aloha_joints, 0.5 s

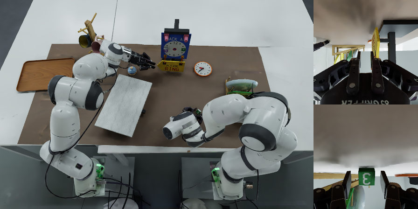R joints 1 5 52 -152 -69 111 -24, 343 -254 13, 59 -61 -53, 72 70 0, 48. L joints -32 32 11 -96 -79 112 -58, 629 38 113, -5 -88 -47, 100 -6 1, 24. Camera -168 -4 1145, 44 1 -90, 2 -100 0
[-0.557, 0.551, 0.194, -1.678, -1.378, 1.959, -1.012, 0.27, 0.023, 0.093, 0.916, -2.662, -1.210, 1.936, -0.414, 0.55]

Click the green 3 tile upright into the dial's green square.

[-0.557, 0.551, 0.194, -1.678, -1.378, 1.959, -1.012, 0.27, 0.023, 0.091, 0.916, -2.663, -1.210, 1.937, -0.414, 0.09]
